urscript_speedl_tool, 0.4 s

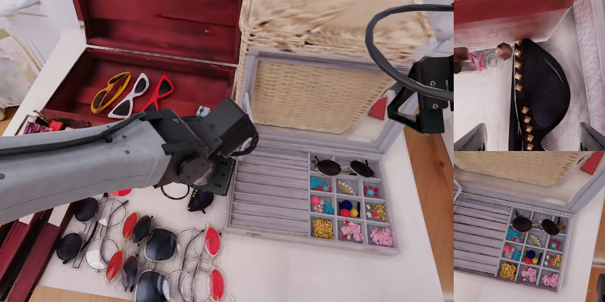R 255 244 209, -6 89 46, 99 0 12, 98. L -12 517 248, 11 93 35, 96 -1 -27, 62. Camera 552, 5 86 50, 100 -6 0

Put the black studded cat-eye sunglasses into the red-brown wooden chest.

speedl(in_tool([0.000, 0.000, 0.000, 0.00, 0.00, 0.00]), a=5) # right
rq_move(0) # right
speedl(in_tool([-0.003, -0.002, 0.002, 0.01, -0.01, 0.00]), a=5) # left
rq_move(94) # left
